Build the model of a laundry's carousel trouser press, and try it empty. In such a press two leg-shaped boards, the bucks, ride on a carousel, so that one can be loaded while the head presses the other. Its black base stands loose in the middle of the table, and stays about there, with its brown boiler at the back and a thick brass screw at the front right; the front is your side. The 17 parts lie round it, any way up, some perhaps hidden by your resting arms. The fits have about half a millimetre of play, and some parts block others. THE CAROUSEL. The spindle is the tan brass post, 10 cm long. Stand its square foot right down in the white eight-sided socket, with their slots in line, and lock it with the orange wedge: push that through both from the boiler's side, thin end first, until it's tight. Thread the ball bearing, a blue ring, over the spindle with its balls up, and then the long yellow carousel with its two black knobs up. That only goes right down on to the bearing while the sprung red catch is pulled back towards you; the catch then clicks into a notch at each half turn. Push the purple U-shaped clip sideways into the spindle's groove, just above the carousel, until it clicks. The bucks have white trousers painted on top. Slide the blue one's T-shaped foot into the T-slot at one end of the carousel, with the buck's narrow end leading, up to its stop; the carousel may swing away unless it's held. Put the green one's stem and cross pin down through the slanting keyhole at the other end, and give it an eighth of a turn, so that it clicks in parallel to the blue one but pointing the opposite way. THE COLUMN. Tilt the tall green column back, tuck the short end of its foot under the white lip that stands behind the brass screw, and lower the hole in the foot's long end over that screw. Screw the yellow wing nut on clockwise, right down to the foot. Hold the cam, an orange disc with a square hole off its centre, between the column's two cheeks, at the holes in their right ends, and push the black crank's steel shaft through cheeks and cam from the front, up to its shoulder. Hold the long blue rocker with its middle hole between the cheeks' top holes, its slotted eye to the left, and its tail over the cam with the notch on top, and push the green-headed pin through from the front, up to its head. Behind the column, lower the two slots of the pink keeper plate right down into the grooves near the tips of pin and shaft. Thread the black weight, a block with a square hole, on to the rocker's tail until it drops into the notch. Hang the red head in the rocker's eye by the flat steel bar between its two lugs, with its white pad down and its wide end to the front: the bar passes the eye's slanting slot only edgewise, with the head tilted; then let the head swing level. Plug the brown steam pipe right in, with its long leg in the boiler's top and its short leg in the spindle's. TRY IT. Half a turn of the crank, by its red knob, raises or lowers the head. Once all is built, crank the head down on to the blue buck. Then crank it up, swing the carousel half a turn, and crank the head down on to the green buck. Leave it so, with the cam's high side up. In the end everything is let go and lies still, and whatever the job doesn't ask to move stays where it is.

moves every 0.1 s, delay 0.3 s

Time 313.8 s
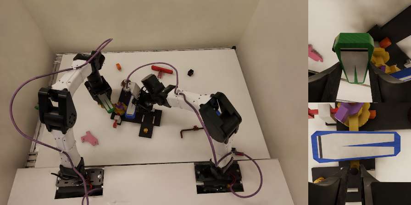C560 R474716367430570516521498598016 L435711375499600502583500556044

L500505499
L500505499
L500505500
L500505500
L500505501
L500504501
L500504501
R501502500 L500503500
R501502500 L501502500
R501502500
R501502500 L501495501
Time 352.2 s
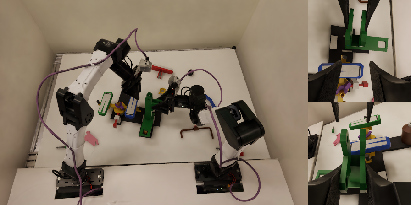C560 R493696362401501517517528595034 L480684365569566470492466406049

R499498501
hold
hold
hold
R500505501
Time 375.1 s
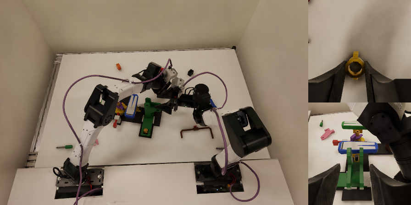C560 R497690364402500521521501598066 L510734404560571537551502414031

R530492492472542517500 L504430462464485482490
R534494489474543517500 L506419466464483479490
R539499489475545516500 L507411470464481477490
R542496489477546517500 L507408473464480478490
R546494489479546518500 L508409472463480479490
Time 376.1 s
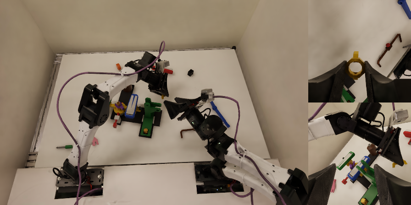C560 R515668351454486588568558545066 L512711382571570501566434465031

R517481478486523516500 L503410470460485486490
R509487485488516511500 L503410469459486488490
R500490488490510507500 L502411468459487489490
R503493499493509504500 L501412468458488490490
R506495507496509502500 L501413467458489491490
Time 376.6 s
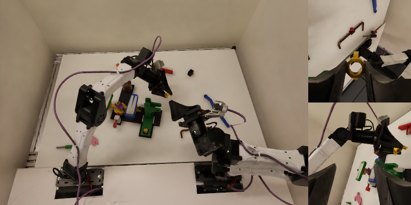C560 R518655340478493597557580518066 L515694373579560486562423514031

R507502507497507499500 L500415466458490493490
R505506505498505497500 L499420464459492494490
R503507502499503497500 L499428463462495495490
R502506501499502497500 L498435464465497496490
R501506500499501497500 L499443466472499496490
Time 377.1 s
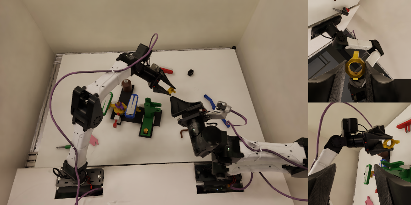C560 R518651340485497599552585510066 L516675366585547475552437557031

R501506500499501497500 L498448468477500497490
R501506500499501497500 L496455473484501496490
R500504500 L495458478489501495490
R500502500 L494463482493502495490
L495466485496502494490
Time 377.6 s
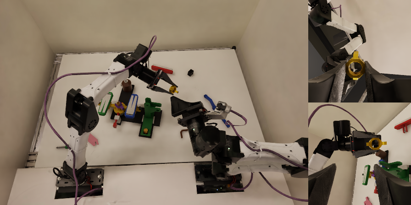C560 R518652341487498599554584509066 L517666358586538466549459577031

L496467486498503494490
L496467486499503494490
L495467486499503494490
L495467486499503494490
L496469488500502494490
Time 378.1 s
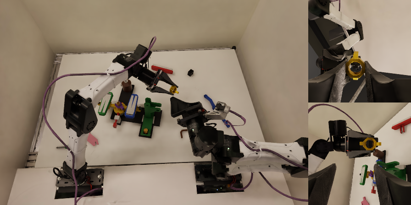C560 R518653341487499599555583508066 L517664357586537465548463580031

L497474491500502495490
L498484495501501497490
L500495500
L501505502
L501507503
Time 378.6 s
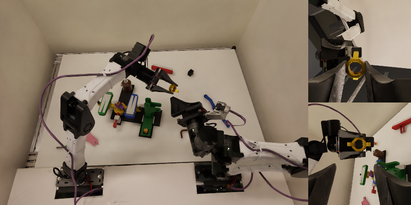C560 R518653341487499599555583508066 L516655353587532463548460578031

L501507503
L501507503
L501506503
L501506503
L501506503
L501506503
L501506502
L501506502
L501505502
L501505502
L500504502
L500502501
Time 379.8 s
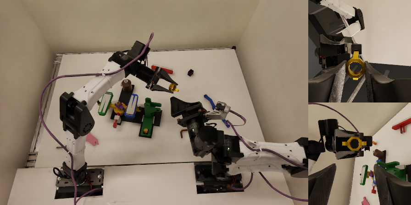C560 R518653341487499599555583508066 L516655353587532463548461578031

hold
hold
hold
R496500502500497501500
R492500504500495501500
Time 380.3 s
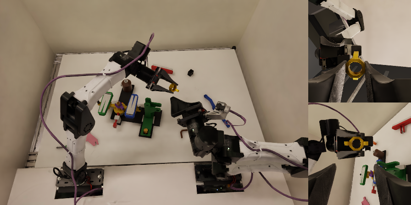C560 R519652341487499599555583508066 L516656354587532463548461579031

R488499509500491502500
R483499512500488502500
R486498518501490502500
R489499519501493501500
R490500515500494501500
R490501513500495500500
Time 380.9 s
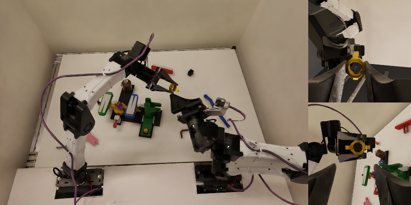C560 R518652345483498599553584510066 L516656354587532463548461579031

R491500512500496501500
R494500512500498500500
R494500509
R494499508
R496499508500499501500
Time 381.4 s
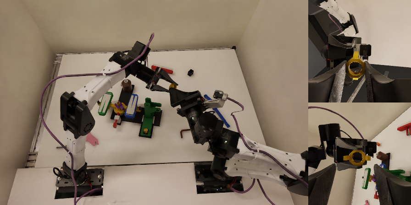C560 R517652351483498598553584511066 L516656354587532463548461579031

R497499509
R496499507
R497499507500500501500
R498498506
R498498505
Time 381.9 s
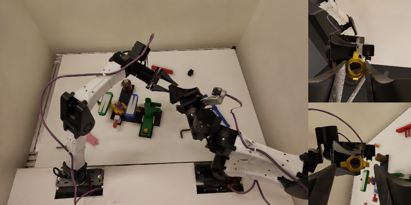C560 R517653354483499599554583510066 L516656354587533463548461579031

R498498504
R497498502
R497498502
R497498502
R497498502
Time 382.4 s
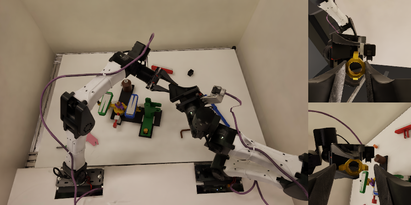C560 R518653355484499599555583509066 L516656354587533463548461579031

R497498501
R498498501
R499498500
hold
hold
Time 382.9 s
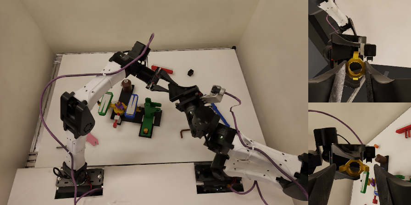C560 R517653356483499599554584510066 L516656354587533463548461579031

hold
hold
R500501500500501500470
R500501500500501500470
R500501500500501500479
R499500499500500500487
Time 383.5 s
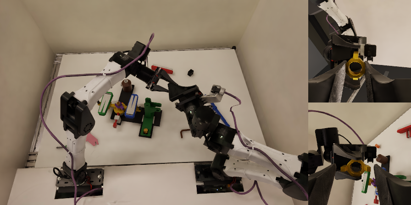C560 R517652356483499599553584510058 L516656354587533463548461579031

R499499500500500500487
R499499500500500500487
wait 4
L500501500500500500516
L500501500500500500516
L500501500500500500514
hold
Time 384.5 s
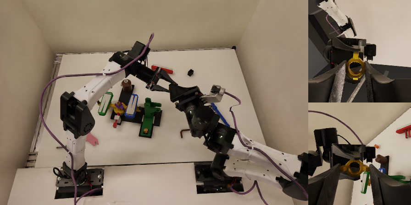C560 R517652356484499599554584509050 L516656354587532463548461579031

R502501499
R502501499
R501502499
R501503500 L496497502
R500503500 L491495505
R500503500 L484493507
R500504500 L481490508
R500503500 L479490512
R500503500 L483494510
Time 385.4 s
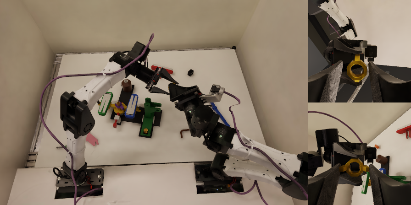C560 R516652356484499599554584510050 L515656353587533462549461578046

R499504500 L486498508496500500500
R500503500 L488499505495501500500
R500503500 L488496506496501499500
R500503500 L488494508496501498500
R500503500 L490494506496501498500
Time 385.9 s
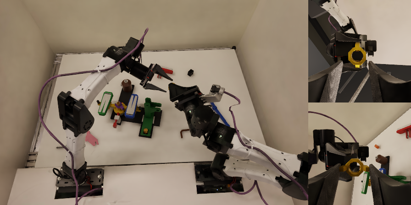C560 R516652356484499599554584510050 L510654356587535464548460578046

R500503500 L490495505496501498500
R500503500 L491495505496500498500
R500503500 L492494505496500498500
R500503500 L494494505496500498500
R500502500 L496494504496500498500
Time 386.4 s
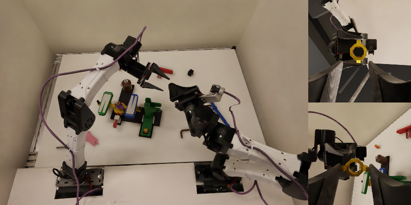C560 R516652356484499599554584510050 L507653357586535464549459577046

R500502500 L497495504496500498500
R500502500 L497497504496500498500
L497497504496500498500
L497497504496500498500
L498497503497500498500
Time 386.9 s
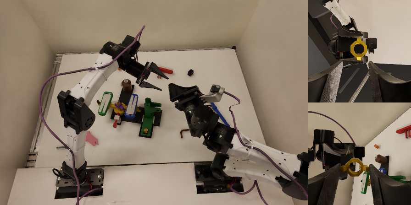C560 R516652356484499599554584509050 L506653357586535464549460577046

L499497501
L500498499
hold
hold
hold
